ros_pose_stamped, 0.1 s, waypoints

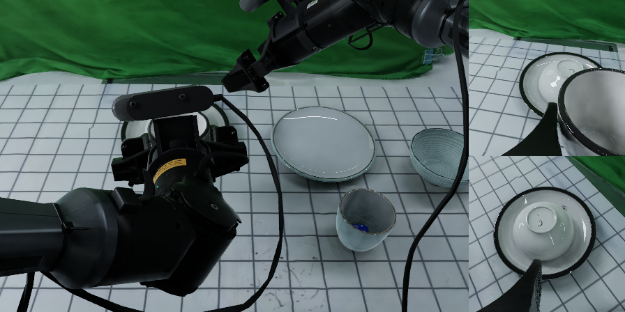R 513 -8 160, 33 63 -71, 86 -51 -5, 98. L 367 80 150, 89 16 -43, 18 -98 1, 75. Camera 20 13 505, 67 0 -74, 1 -100 1
right_pose: {position: {x: 0.5130, y: -0.0082, z: 0.1598}, orientation: {x: -0.808, y: -0.447, z: -0.321, w: 0.210}}
right_gripper: {position: 0.0984}
left_pose: {position: {x: 0.3670, y: 0.0804, z: 0.1502}, orientation: {x: -0.842, y: -0.082, z: -0.531, w: 0.044}}
left_gripper: {position: 0.0755}

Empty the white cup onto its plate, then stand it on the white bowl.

right_pose: {position: {x: 0.5078, y: -0.0172, z: 0.1611}, orientation: {x: -0.820, y: -0.414, z: -0.299, w: 0.257}}
right_gripper: {position: 0.0988}
left_pose: {position: {x: 0.3932, y: 0.0893, z: 0.1588}, orientation: {x: -0.842, y: -0.079, z: -0.532, w: 0.046}}
left_gripper: {position: 0.0352}
